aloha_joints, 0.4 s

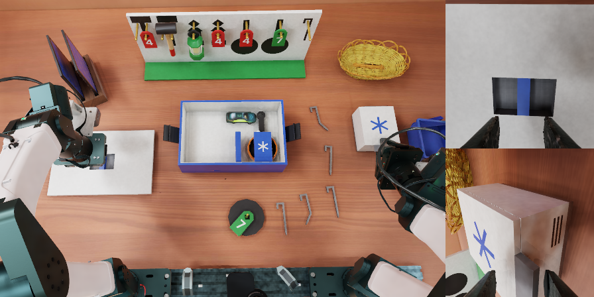R joints -30 78 16 19 -24 71, 296 -343 60, 79 2 -62, -62 2 -79, 37. L joints 15 92 55 -45 0 15, 285 332 69, 14 4 -99, 1 -100 -4, 34. Camera 56 26 795, 32 1 -95, -1 -100 -1
[0.266, 1.612, 0.964, -0.779, -0.006, 0.270, 0.35, -0.532, 1.366, 0.288, 0.336, -0.426, 1.232, 0.38]

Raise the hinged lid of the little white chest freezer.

[0.266, 1.612, 0.964, -0.779, -0.006, 0.270, 0.34, -0.464, 1.278, 0.510, -0.041, -0.335, 1.238, 0.37]
